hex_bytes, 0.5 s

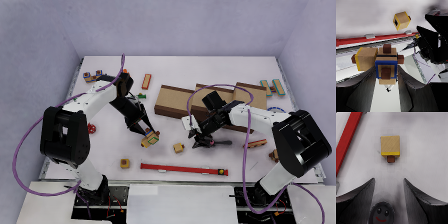R 84 788 318, -74 62 -26, -29 5 95, 45. L -92 711 335, 56 80 -22, 78 -42 45, 31. Camera 836, -2 86 51, 100 2 0

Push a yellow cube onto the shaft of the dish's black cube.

80180484680F8017F3710800800800800800800FFF
